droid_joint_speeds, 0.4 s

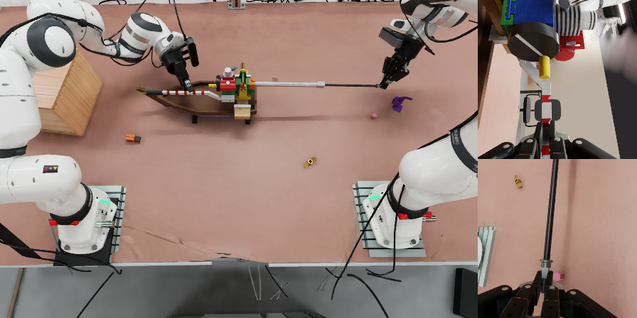R joints -3 12 -6 -124 14 104 -105, 410 -534 147, -47 31 -83, 87 4 -49, 9. L joints 5 60 -30 -84 -37 72 45, 378 166 178, -88 -47 2, 2 -1 100, 12. Camera -225 8 1027, 37 -1 -93, -2 -100 0

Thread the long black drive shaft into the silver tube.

[0.09, -0.03, 0.08, -0.03, 0.08, 0.04, 0.13, 1.00, 0.00, 0.00, 0.00, 0.00, 0.00, 0.00, 0.00, 1.00]
